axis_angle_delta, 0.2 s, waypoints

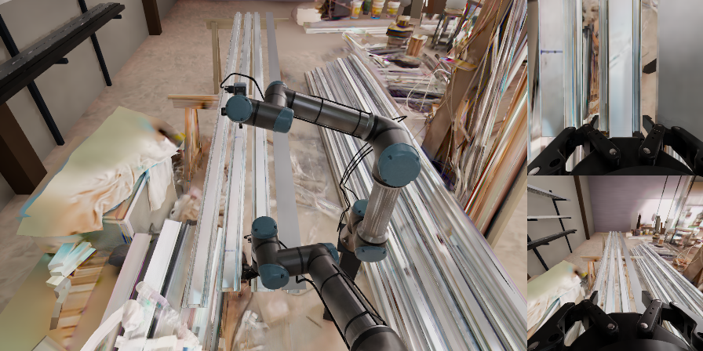R 533 -382 1327, 25 -81 -53, -96 -29 1, 87. L 328 33 910, 0 0 -100, -95 -30 0, 88. Camera 182 578 1912, 20 -72 -66, -96 -28 1

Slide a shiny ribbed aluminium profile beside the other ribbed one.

right position: 0.0 0.0 0.0
left position: 0.0 0.0 1.4; rotation: -0.39 -0.84 0.37 0.1
